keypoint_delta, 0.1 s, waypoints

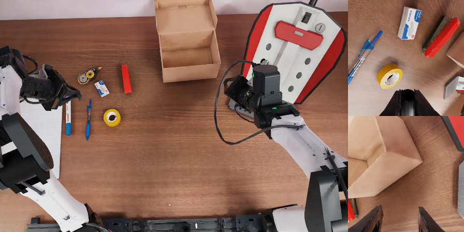R 169 787 391, -34 67 66, 72 64 -28, 33. L -299 792 367, 55 80 24, 54 -56 62, 12. Camera 913, 0 94 35, 100 0 0

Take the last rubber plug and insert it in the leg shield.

R483479485470461503463482509 L535496496508491499518486508
